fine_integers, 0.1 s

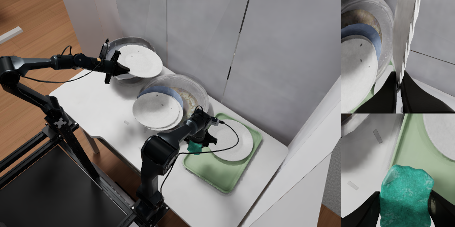R 309 -281 142, 4 6 -100, 41 -91 -4, 56. L 330 150 281, 73 -45 -52, 54 -9 84, 5. Camera -173 -561 1198, 42 37 -83, 66 -75 0
30917,-28149,14151,-30229,-6545,-752,5552,33002,14984,28147,17586,12385,4819,475

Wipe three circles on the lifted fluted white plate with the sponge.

31996,-30267,10867,-30629,-6465,-570,4042,34409,18368,27534,16870,14265,2943,0
